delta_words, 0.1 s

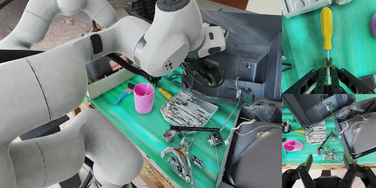R 196 441 561, 38 85 35, 69 -2 -72, 85. L 92 850 1012, 15 97 -21, -82 0 -57, 6. Camera 865, 0 67 74, 100 0 0

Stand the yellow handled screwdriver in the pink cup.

R open 1 L left 15 up 17 near 9 tipaway 1 close 5
